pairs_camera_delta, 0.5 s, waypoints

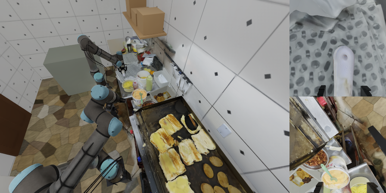R -188 31 849, 11 17 98, -97 -18 14, 65. L -328 -361 1732, 5 74 67, -95 24 -20, 54. Camera 1232, 0 -63 -78

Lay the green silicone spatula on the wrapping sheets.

R: position x=+0 y=+0 z=+0 grip=+1 | L: position x=+10 y=-8 z=-46 rotation rx=+1.4 ry=+0.6 rz=+1.3 grip=-11
